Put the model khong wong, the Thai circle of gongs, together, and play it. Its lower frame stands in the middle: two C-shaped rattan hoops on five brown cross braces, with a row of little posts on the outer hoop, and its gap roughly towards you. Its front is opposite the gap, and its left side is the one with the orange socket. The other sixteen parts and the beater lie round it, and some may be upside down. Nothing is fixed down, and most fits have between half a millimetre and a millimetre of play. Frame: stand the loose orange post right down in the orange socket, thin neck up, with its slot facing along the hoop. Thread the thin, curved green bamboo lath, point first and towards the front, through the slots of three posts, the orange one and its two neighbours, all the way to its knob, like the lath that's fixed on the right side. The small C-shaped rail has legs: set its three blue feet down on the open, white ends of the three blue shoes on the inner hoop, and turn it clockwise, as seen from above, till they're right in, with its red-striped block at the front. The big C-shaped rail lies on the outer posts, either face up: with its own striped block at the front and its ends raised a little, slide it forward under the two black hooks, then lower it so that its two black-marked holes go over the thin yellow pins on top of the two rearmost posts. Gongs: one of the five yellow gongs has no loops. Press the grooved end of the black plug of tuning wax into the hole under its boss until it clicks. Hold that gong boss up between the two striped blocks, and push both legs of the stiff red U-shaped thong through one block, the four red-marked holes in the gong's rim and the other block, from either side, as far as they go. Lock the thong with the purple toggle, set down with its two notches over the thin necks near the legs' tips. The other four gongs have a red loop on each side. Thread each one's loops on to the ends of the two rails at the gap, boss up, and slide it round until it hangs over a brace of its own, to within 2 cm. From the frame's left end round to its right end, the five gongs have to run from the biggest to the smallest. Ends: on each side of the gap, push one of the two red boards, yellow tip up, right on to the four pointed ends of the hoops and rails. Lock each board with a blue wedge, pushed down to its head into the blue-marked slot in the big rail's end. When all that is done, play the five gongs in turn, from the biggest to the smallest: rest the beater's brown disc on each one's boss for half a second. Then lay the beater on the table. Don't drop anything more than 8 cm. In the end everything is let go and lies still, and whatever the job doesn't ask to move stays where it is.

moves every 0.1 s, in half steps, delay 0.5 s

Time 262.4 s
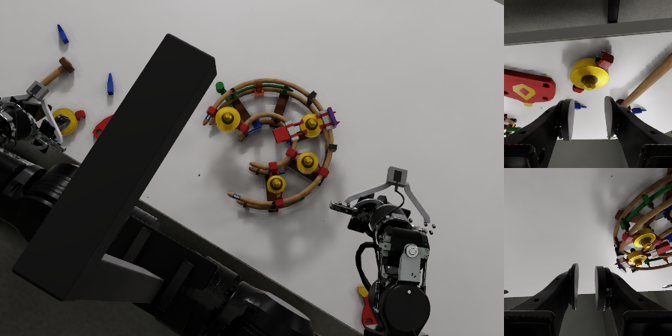C578 R547766297497582557403484519019e549728219 L403787337534582545420500560037e380692305

R357476584514432485500e474476638
R377476567514438480500e471466626
R400480551512444477500e470462608
R425484539509454476500e473462588
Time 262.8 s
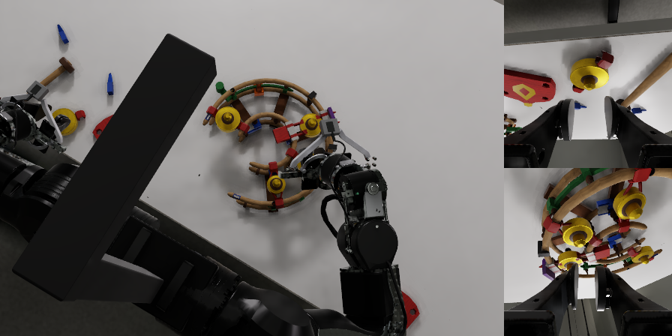C578 R518769319468578554406478474019e546734242 L403787337534582545420500560037e380692305

R447486529508466482500e478468566
R469490518506480487500e486478540
R488494512503492494500e492490518
R497498506
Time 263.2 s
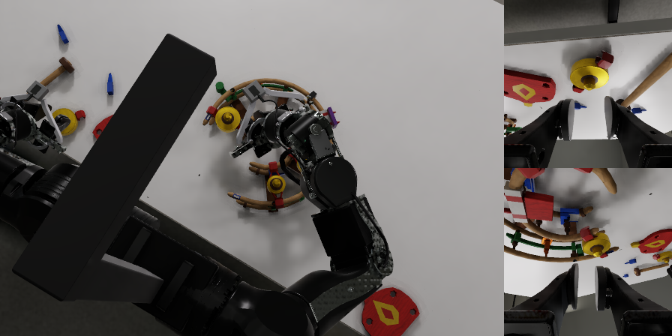C578 R494767331455579542424491435019e541730264 L403787337534582545420500560037e380692305

hold
hold
hold
hold
